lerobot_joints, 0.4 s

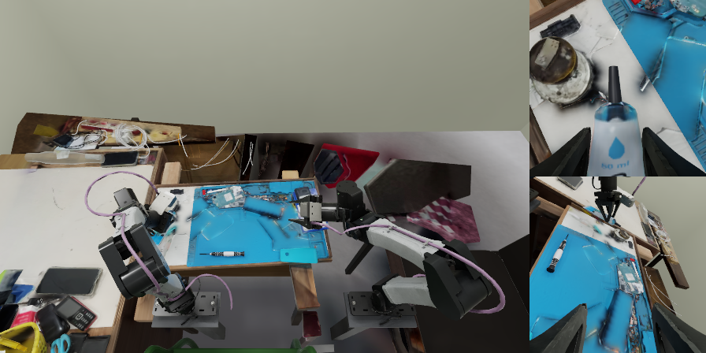R joints 30 74 33 16 -46 -51, 238 -34 202, 19 94 -28, 86 -2 52, 49. L joints 34 83 44 -32 26 56, 281 409 79, 48 -21 -85, -45 -89 -4, 39. Camera -178 40 989, 57 2 -82, 0 -100 -2
{"right_j1.pos": 29.9, "right_j2.pos": 73.5, "right_j3.pos": 33.2, "right_j4.pos": 16.1, "right_j5.pos": -46.0, "right_j6.pos": -50.6, "right_grip.pos": 55, "left_j1.pos": 33.7, "left_j2.pos": 83.4, "left_j3.pos": 44.1, "left_j4.pos": -32.2, "left_j5.pos": 26.0, "left_j6.pos": 56.4, "left_grip.pos": 43}

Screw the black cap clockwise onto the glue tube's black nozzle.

{"right_j1.pos": 29.9, "right_j2.pos": 73.5, "right_j3.pos": 33.2, "right_j4.pos": 16.1, "right_j5.pos": -46.0, "right_j6.pos": -50.6, "right_grip.pos": 55, "left_j1.pos": 34.3, "left_j2.pos": 88.1, "left_j3.pos": 39.0, "left_j4.pos": -27.3, "left_j5.pos": 23.3, "left_j6.pos": 56.5, "left_grip.pos": 0}
